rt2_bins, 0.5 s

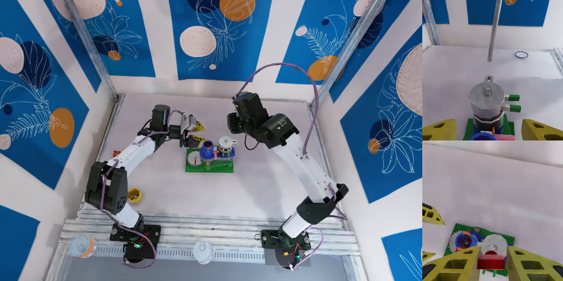R 336 -67 372, 71 26 -65, 28 -96 -8, 18. L 343 55 254, 11 -97 -23, -99 -11 0, 48. Camera -165 18 991, 55 0 -84, 4 -100 3

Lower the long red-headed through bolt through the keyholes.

0 137 126 122 123 139 111 248 128 128 128 128 128 128 122
